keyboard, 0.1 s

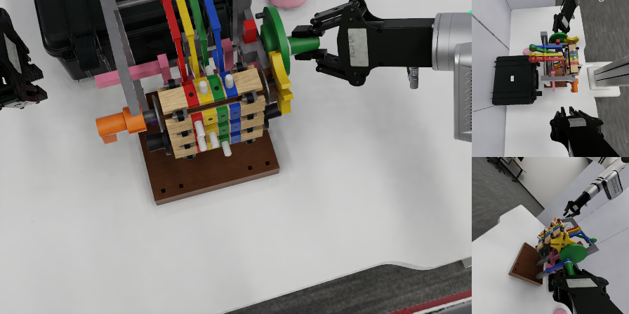R 78 610 351, -91 36 21, -17 -77 62, 20. L -193 538 267, 16 99 7, 28 2 -96, 18. Camera 822, 0 94 34, 100 0 0

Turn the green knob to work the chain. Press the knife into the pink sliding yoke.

R> d1 s3 x13 L> x1
